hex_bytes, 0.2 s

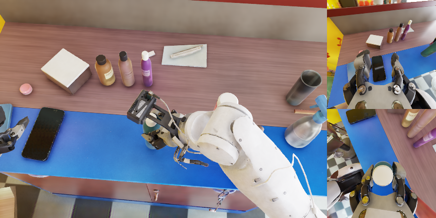R -34 651 270, -63 70 34, 48 0 88, 49. L -352 580 268, 34 25 90, 94 -1 -35, 56. Camera 781, 0 90 45, 100 0 0

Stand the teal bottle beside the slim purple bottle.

85C9BD862768800899F0A80080080080080080087A
